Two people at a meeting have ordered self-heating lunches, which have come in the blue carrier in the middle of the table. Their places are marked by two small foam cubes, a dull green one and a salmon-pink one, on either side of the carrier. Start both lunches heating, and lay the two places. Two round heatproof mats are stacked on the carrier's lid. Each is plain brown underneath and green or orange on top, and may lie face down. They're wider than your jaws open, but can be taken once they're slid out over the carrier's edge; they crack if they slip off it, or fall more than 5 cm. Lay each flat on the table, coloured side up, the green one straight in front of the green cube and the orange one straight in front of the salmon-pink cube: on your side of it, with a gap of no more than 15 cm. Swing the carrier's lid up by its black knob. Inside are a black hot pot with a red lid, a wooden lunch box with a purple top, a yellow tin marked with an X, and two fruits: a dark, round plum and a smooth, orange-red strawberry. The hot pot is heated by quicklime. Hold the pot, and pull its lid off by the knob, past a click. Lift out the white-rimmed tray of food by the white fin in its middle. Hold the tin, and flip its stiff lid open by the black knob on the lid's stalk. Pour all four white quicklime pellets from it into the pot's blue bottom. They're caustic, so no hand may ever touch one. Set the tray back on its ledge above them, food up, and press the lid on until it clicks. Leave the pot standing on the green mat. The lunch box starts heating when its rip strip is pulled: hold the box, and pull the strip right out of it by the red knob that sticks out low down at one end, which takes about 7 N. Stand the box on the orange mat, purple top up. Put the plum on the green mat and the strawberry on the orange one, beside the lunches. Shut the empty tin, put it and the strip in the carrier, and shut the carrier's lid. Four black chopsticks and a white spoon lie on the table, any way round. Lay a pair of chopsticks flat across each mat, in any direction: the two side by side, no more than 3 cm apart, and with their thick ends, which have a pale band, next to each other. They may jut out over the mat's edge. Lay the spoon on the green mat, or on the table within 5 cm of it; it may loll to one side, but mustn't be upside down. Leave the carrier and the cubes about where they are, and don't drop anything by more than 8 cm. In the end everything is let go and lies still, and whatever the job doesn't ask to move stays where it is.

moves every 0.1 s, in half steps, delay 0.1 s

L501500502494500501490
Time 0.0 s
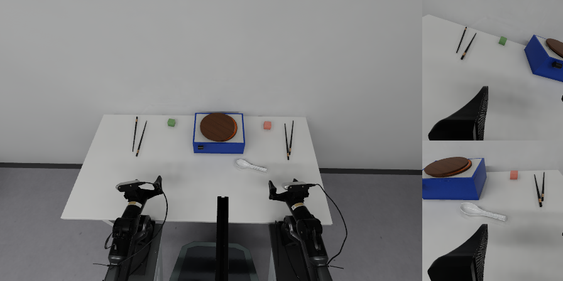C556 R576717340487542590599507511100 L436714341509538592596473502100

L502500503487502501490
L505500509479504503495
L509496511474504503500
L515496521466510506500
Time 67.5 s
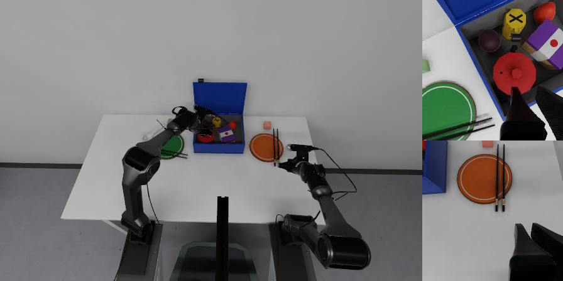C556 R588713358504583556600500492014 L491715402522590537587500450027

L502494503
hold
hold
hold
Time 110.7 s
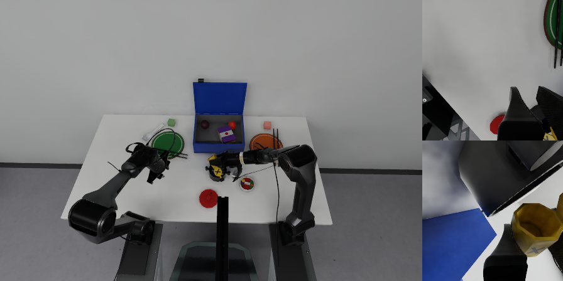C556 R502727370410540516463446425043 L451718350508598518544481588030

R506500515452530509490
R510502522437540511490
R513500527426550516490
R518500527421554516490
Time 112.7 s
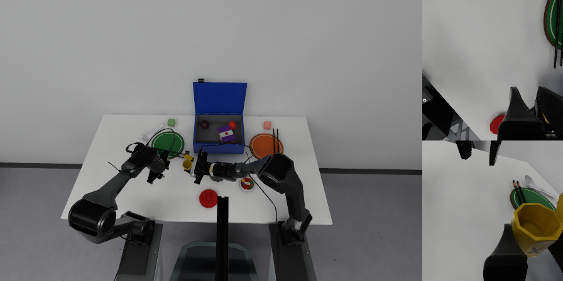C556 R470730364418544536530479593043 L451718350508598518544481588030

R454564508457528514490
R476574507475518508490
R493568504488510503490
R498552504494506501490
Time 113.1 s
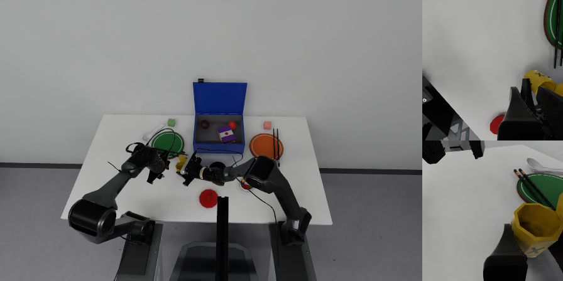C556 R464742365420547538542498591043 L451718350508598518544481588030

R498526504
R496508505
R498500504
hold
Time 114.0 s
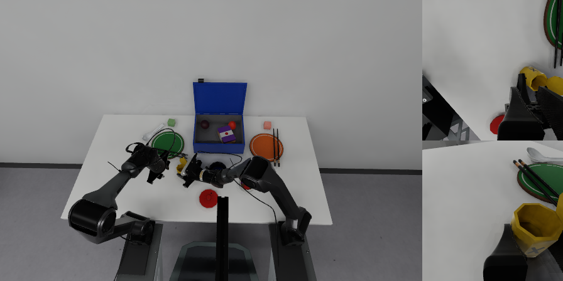C556 R464744365420547539543499590043 L451718350508598518544481588030

hold
hold
L521492525497500499500
L543484549494502501500
L567474574
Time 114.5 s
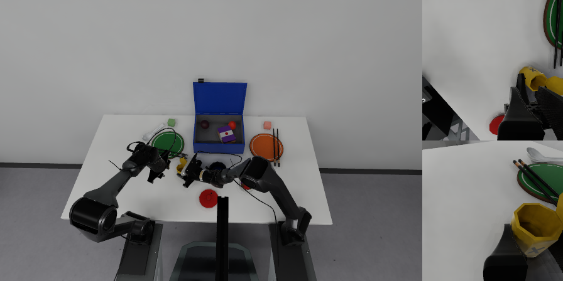C556 R464744365420546539543499590043 L453718354508598517544482588030

L576470583497498502500
L575476581
L573482580501494502500
L549510557503496501500
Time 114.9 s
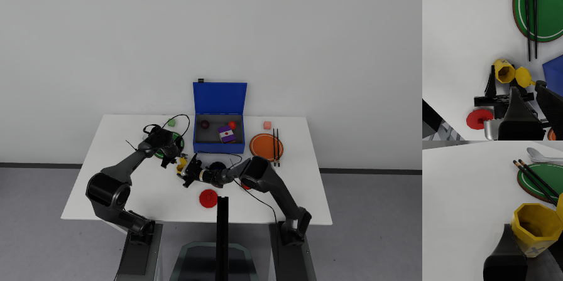C556 R464744365420546539543499590043 L466715369508598516544482588030

L529536534503496498500
L512546516
L508546514
L505528509
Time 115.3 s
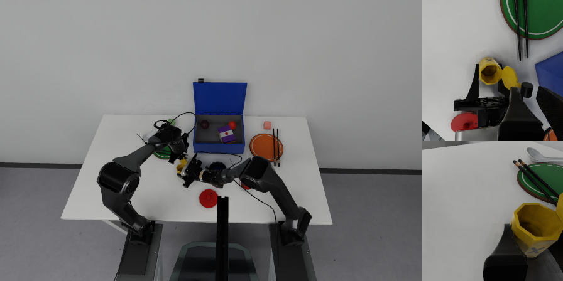C556 R464744365420546539543499590043 L469721373508598516542482589030

L503512505
hold
hold
hold
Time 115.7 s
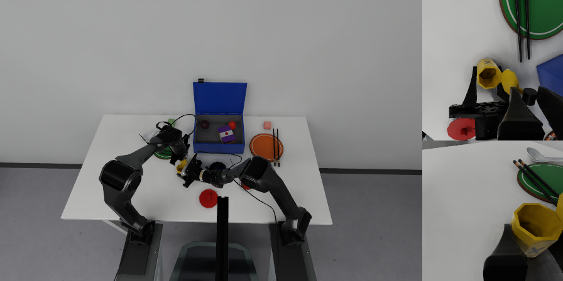C556 R464744365420547539543499590043 L470723373508598517542482589030

L502500499501500502470
L502498499501500502470
L502500499500500500484
L502500499500500500486
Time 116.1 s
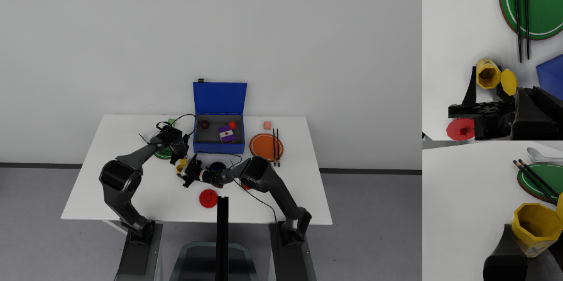C556 R464744365420546539543499590043 L470723373507598517542481589015

L502500499500502500486
L500498500500500500486
L495496487510500497490
L488494472518500492490
L484496461525502488490
L481500456527502487490
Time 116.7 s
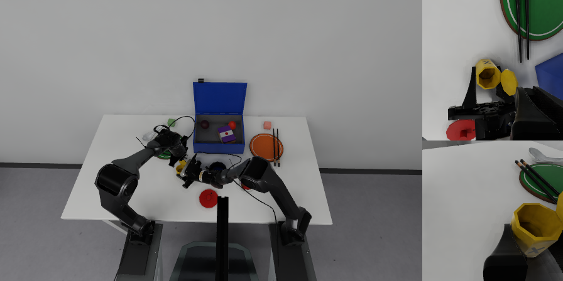C556 R463745364420546538542499591043 L468722370511596525540472587015

R503500505 L484506456528502488490
R503500505 L483514455528502488490
R502500503 L484524456528502488490
R502500503 L482530457528502488490
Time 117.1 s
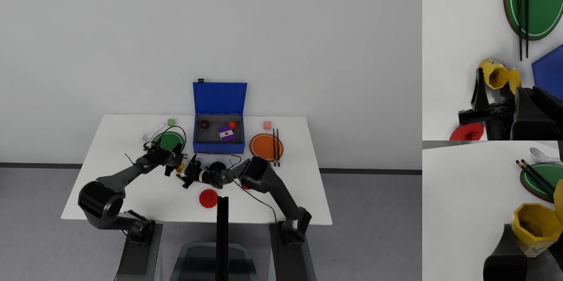C556 R463745364420546538542499591043 L465723364519589543537454580015

R502500503 L484540461524502486490
L484550461520502483490
L487556466521500485490
R497500495 L490550476525498483490
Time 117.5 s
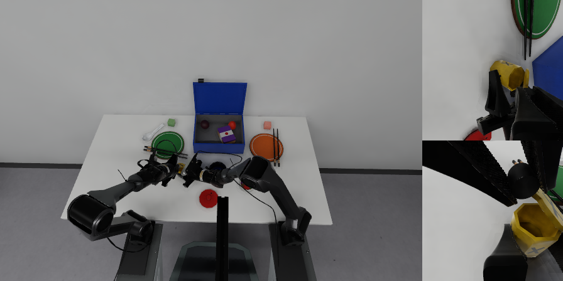C556 R464745366420546539543499590043 L462730358526580554535441572015

R497500495 L497536490527498487490
R497500495 L499536494524498493490
L501532497516498495490
L502526499511498498490
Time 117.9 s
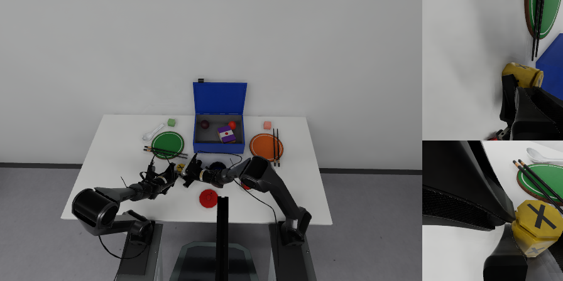C556 R464745365420546539543498590043 L462735356530570565530428563015

L503518501
R498500497 L502512499
R496500493 L500506496
R496500493 L500498496
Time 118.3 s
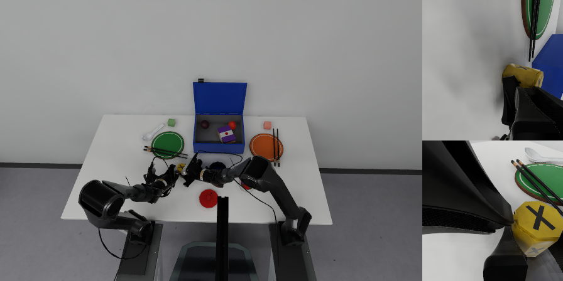C556 R465745366421546539544498590043 L462736357530567568530425560015

R496500493 L499502494494500501490
R496500493 L499504494494500501490
R498500497 L500504496
L500506496
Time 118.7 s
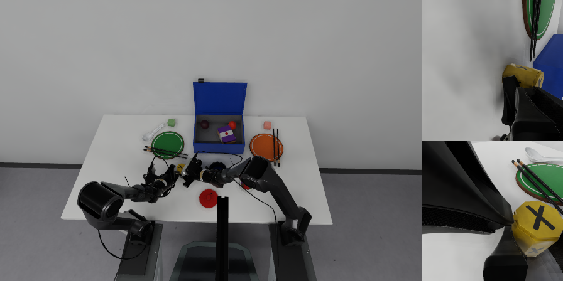C556 R464745366421546539544499590043 L462736357530568567530426561015

L500506496
L500504496
L500504496
hold
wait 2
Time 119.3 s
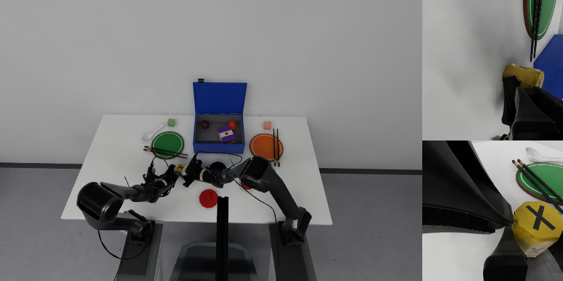C556 R464745366421547539544499590043 L462736357530568567530427561015

R499500498500500500514 L500502500497500499540
R499500498500500500514 L500502500497500499540
R500500500500500500511 L500500500500500500540
R507502512 L501492509507502500522
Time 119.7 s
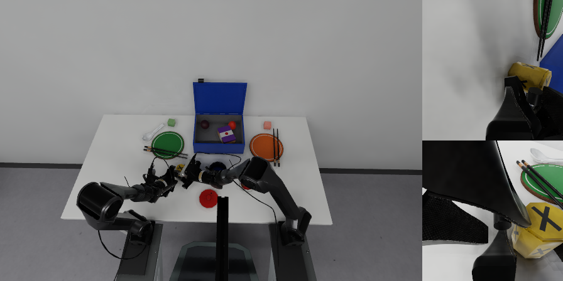C556 R462744363420546537542499591055 L462738355530571563529430565057

R511502515 L500490512507502500508
R508502514 L501492509507502500500
R509502511 L500494507
R507502508 L500496504
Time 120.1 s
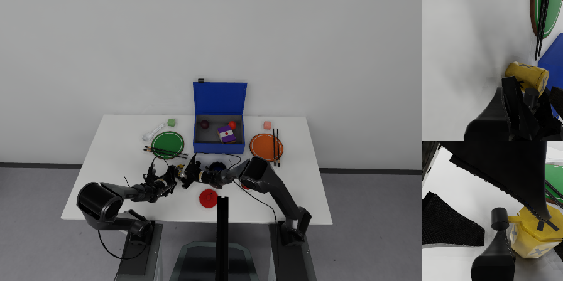C556 R463744364420546538542499591055 L462737356530570565530428563064

R502502503
R530486487 L498480501
R558468473 L497462499
R592452467505498485500 L493454500499498503500
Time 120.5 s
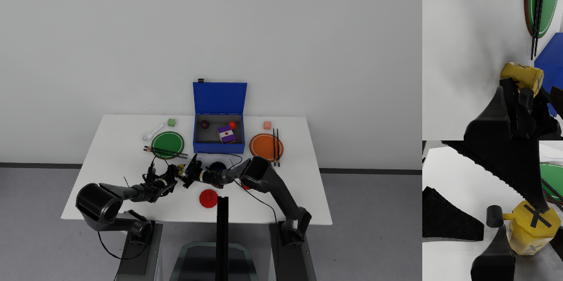C556 R467743363421547538543499590055 L462734357531568566531427561064

R609444469513498471500 L487458501499494505500
R631442470518496452500 L488466500498496504500
R647446470522494438500 L496470500498500504500
R662456479514494434500 L514462508500512504500
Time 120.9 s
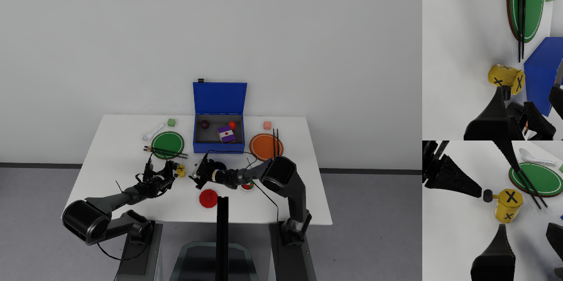C556 R486731358430558542540483590055 L460727357528569567531428562064

R669462487508494435500 L527450519507524508500
R676482480494492439500 L544442544512542521500
R678498468485490439500 L553442566517556534500
R675516451469488444500 L554458580517566545500
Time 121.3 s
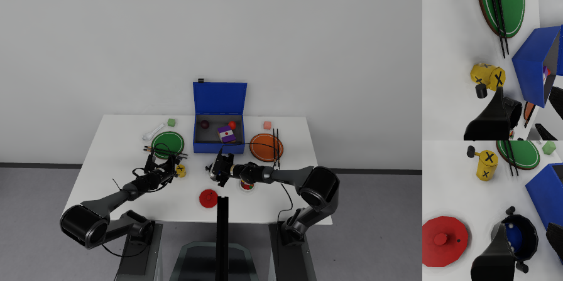C556 R514724357452577542529469591055 L466718365533567566548428549064

R673526443456488449500 L551476584513570550500
R654530447451492459500 L546494582508570553500
R633528450449496472500 L541504582506568554500
R596520462457500486500 L538508580509566559500
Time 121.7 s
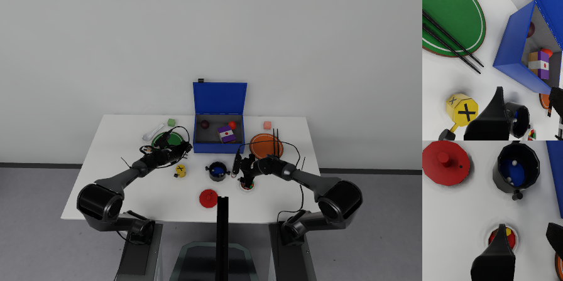C556 R540727351472594520522486597055 L474715380537573558580444519064

R567510472466500494500 L537506578512566560500
R534504483480498498500 L537504576513562562500
R512502488488498500500 L541502573515562561500
R499502491493498500500 L541504571516560563500
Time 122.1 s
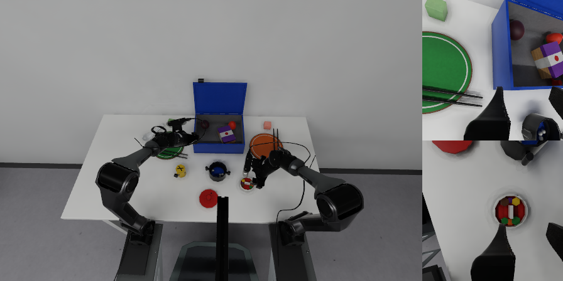C556 R549728348474596508523498597055 L480716395531580552595474484064

R498504492494498501500 L540506572517558564500
R499504494 L538510573517554569500
R498504492 L536512574518550571500
R499504494 L530516571518544571500
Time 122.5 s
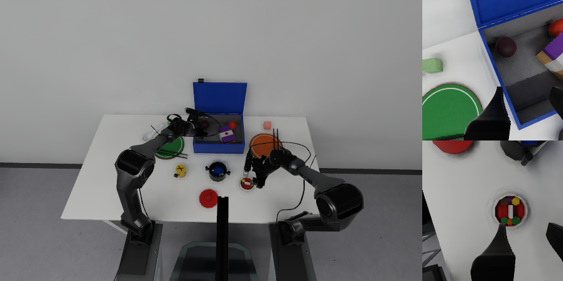C556 R548728348474596508523499597055 L487718409518583553588511453064

R500502496 L527518565517538569500
L521518555515530561500
L517516548514524552500
L511512535510518541500
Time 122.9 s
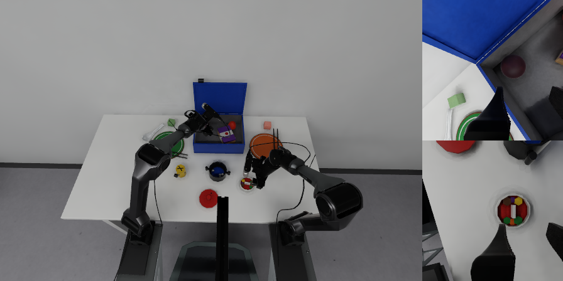C556 R548728348473596506522500597055 L491723420501581558566543439064

L508508525509512532500
L504502511504506519500
L502496503503502510500
L499492498
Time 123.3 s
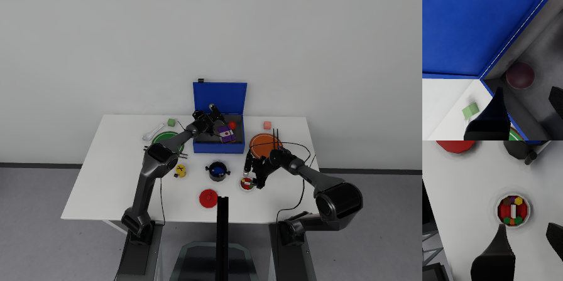C556 R548728348473596506522500597055 L492725424495579561556553436064

L500492496
L500492496
L501492495
L500492496
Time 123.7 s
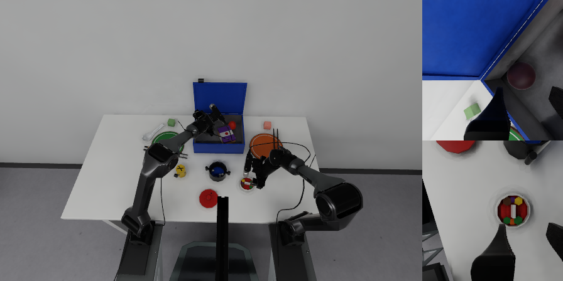C556 R548728348473596506522500597055 L492725423495579561555554436064

L499492498
L499492498
L500492500
L500494500
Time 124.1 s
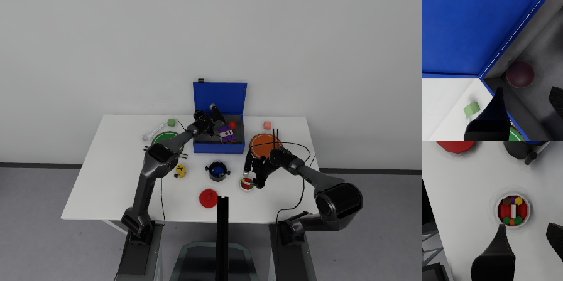C556 R548728348473596506522500597055 L492724423494579561556554437064

hold
hold
hold
hold
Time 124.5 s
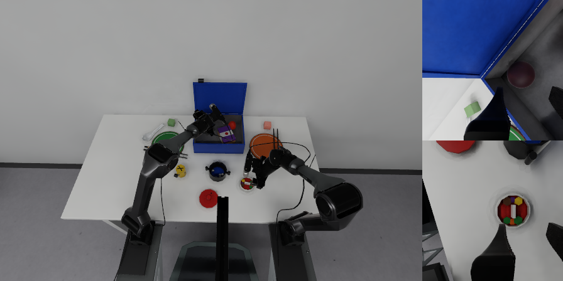C556 R548728348473596506522500597055 L492724423494579562556554437064

hold
R500500500502500499466
R500500500502500499466
R500500500500500500479
hold
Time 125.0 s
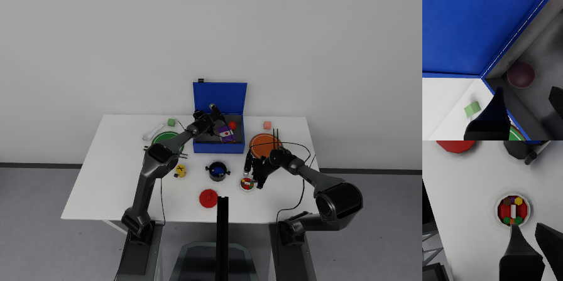C556 R548728348473596506522500597022 L492724423494579562556554437064

hold
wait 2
R491526501 L500526516
R484552500 L501550534
R481566499500498500500 L502564543
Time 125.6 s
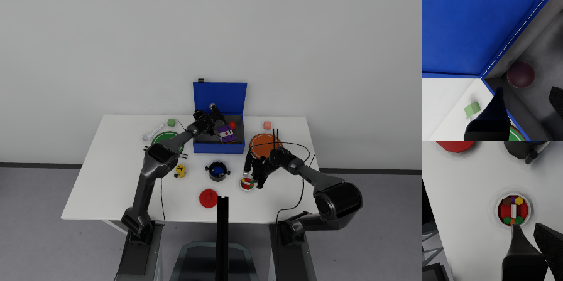C556 R548731348474596506523501597022 L493726424494579562556554437064

R478568499 L501566546
R484554500 L496556541
R487546501 L497546539
R491540501 L498530529
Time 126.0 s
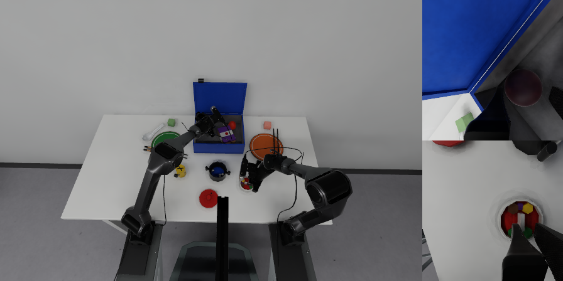C556 R545740348474596505522501598022 L493736430494579561556554436064

R490540499 L499516519
R495528499 L500506512
R498516497 L501502509
R500508496 L500502507
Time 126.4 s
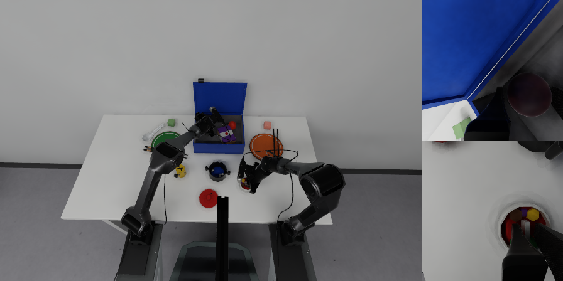C556 R544744348473596506522500598022 L492737431494579561556554437064

R501506495 L499504505
R501506495 L499504503
R501506495
R500504496
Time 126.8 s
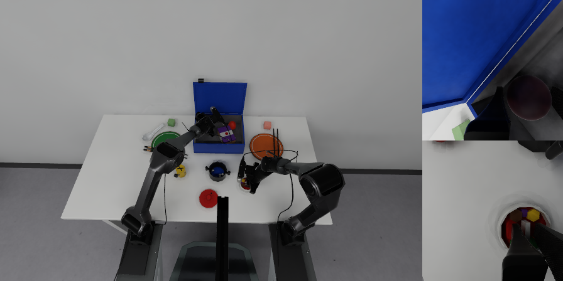C556 R544745348473596506522500598022 L493738432494579561556554437064

hold
hold
hold
hold
R500500500500500500478 L500500500500500500473
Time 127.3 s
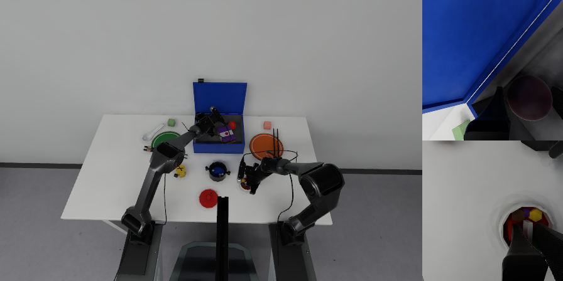C556 R544745348474596506522500598022 L493738432494579561556554437064

R500500500500500500478 L500500500500500500473
R500500500500500500491 L500500500500500500485
R500500500500500500495 L500500500500500500488
R500500500500500500495 L500500500500500500488
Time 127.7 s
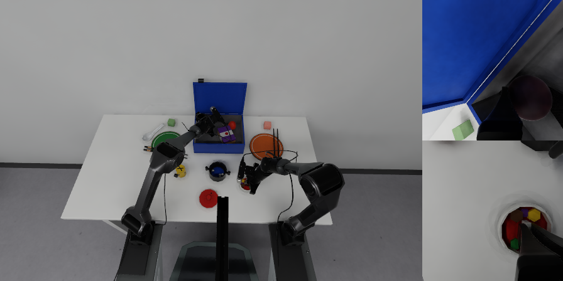C556 R544745348474596506522500598006 L493738432494579561556554437051

R500500500500500500495 L500500500500500500488
R500468500 L500466500
R500434500 L500432500
R483400507500496500495 L498400497
R467382515502492499495 L497380495
R427406529502484499495 L474390480499496498490
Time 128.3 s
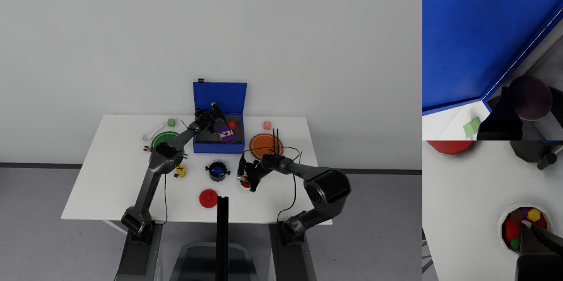C556 R541734349473596505520501598006 L493726433495578562555555437051

R396436540502478499495 L454406465497494499490
R383468545502478499495 L418440444496488500490
R382486548502480499495 L393466428496482500490
R404496538501486497495 L382512421497478499490
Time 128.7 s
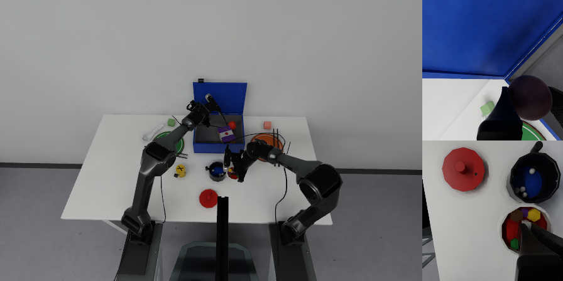C556 R522727356472596502508500600006 L482713426491579561557554438051

R423500531501488497495 L384540424501478497490
R457498518501494497495 L397572431501480497490
R481494511 L406590435501482497490
R497492506 L426594448502486496490
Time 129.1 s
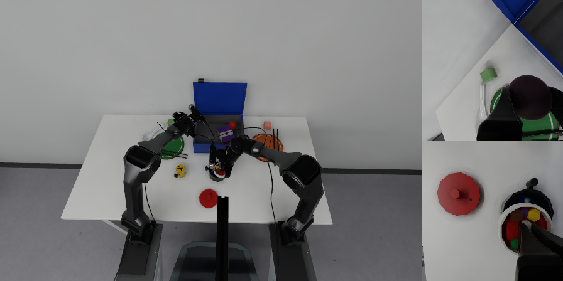C556 R513728359473596500503501600006 L464724413484579559563554445051

R501490506 L442592460502488496490
R501490506 L469574479502492496490
R501490506 L487562489502494496490
R501492506 L496552493
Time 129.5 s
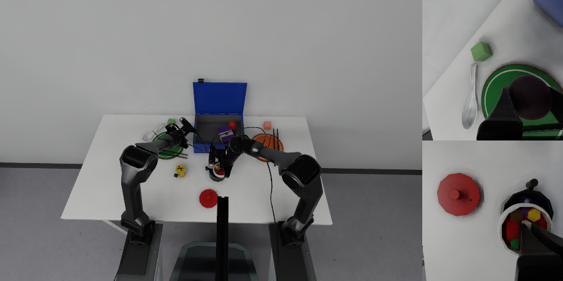C556 R513728359473596500503501600006 L456736409482578559566554449051

R500492504 L499544494
R499494503 L497528495
L496518493
L496510493
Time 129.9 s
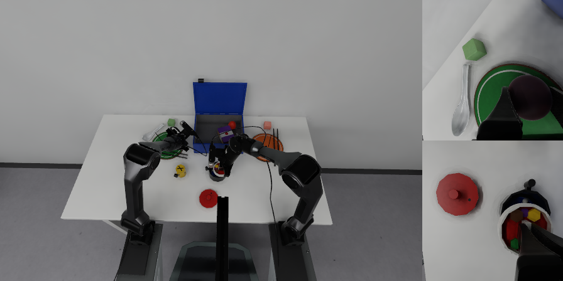C556 R513727359473596500503500600006 L456740409482578560567554449051

L495508491
L495510491
L497510490
L496508493
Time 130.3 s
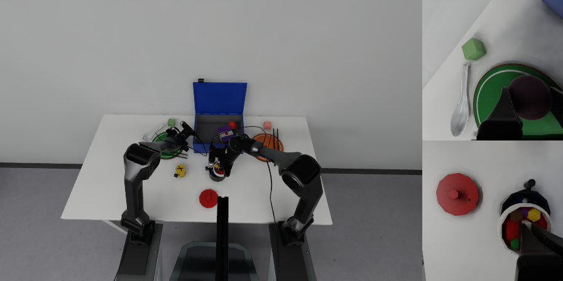C556 R513727359473596500503500600006 L456741409482578560567554449051

L497504495
hold
hold
L501502497498500501514
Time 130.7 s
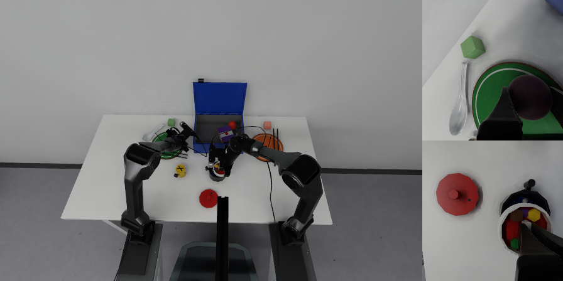C556 R513727359473596500503500600006 L456741409482578560568554450051

L499502498498500501512
L499502498498500501508
hold
hold
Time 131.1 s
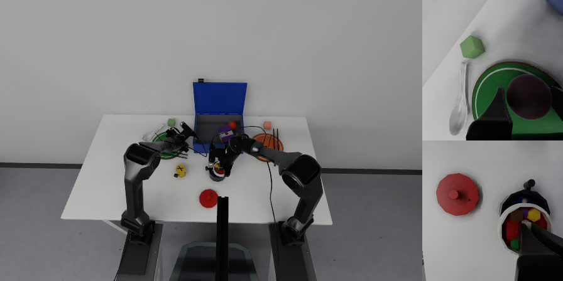C556 R513727359473596500503500600006 L456741408482579559567554449062

hold
R493506509488500503495 L506474483
R488512519474500503495 L512450465
R483520522467498503495 L515434438496498493500
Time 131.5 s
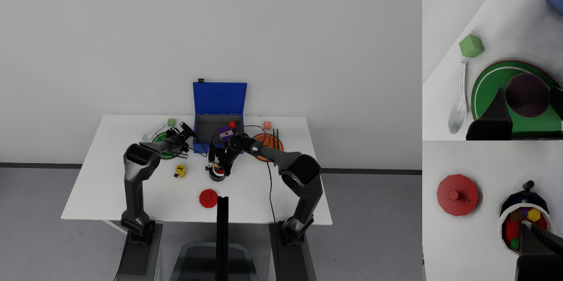C556 R512727361473596497502504600006 L457740406482579558567553449062

R483526519464498505495 L515430419494496485500
R489532509473498505495 L514446390486490471500
R494536501481500504495 L514462369481486460500
R498532501489500502495 L516472356479484452500
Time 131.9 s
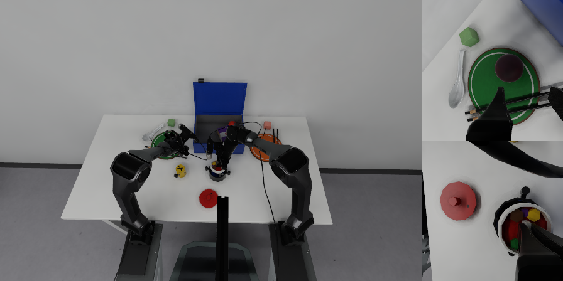C556 R510730364471594483502518598006 L459730390490585552576541449062

R499526505494500501495 L517474355480484447500
R500522507504500500495 L520474372486486448500
R499520505515500498495 L523474389492488451500
R498522501524500498495 L519476417497490460500
